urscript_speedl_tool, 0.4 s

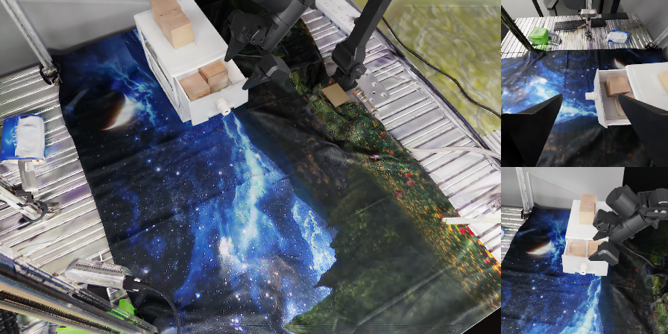R -11 618 547, -60 73 -33, -45 3 89, 86. Camera 895, 2 89 45, 100 -3 0

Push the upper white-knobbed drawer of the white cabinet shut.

speedl(in_tool([-0.068, -0.152, 0.197, -0.37, -0.61, 0.12]), a=5)
rq_move(0)
